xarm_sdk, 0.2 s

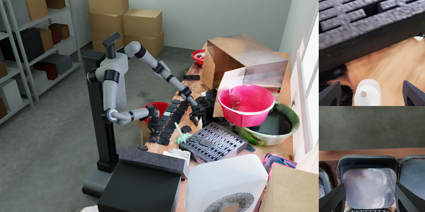R 291 -39 26, 0 0 -100, 1 100 0, 47. L 577 110 50, 49 -60 -64, -77 -63 0, 60. Camera 829 -1456 1272, -28 78 -56, 94 34 0
right.set_servo_cartesian([291.3, -38.5, 25.9, 179.9, 0.0, 179.6])
right.set_gripper_position(445)
left.set_servo_cartesian([577.1, 110.1, 49.8, 179.8, -50.3, -50.6])
left.set_gripper_position(570)

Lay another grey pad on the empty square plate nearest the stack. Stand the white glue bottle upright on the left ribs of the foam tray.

right.set_servo_cartesian([291.3, -37.5, 25.1, 179.5, 0.4, 179.8])
right.set_gripper_position(406)
left.set_servo_cartesian([576.9, 109.6, 49.5, 179.7, -50.3, -50.5])
left.set_gripper_position(586)
